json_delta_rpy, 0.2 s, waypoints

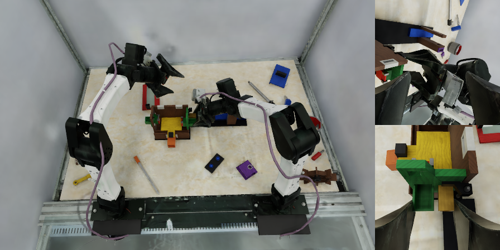R 342 0 107, 6 90 -43, 100 -6 2, 52. L 417 70 250, 42 -67 -61, 28 -54 79, 75. Camera -194 7 963, 51 2 -86, -2 -100 -4

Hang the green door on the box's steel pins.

{"right": {"position": {"x": 0.6, "y": -0.6, "z": -1.5}, "rotation": {"roll": -0.5, "pitch": 0.3, "yaw": -0.5}, "grip": 0.83}, "left": {"position": {"x": -0.6, "y": -0.8, "z": 0.5}, "rotation": {"roll": 0.2, "pitch": 0.3, "yaw": 0.2}}}
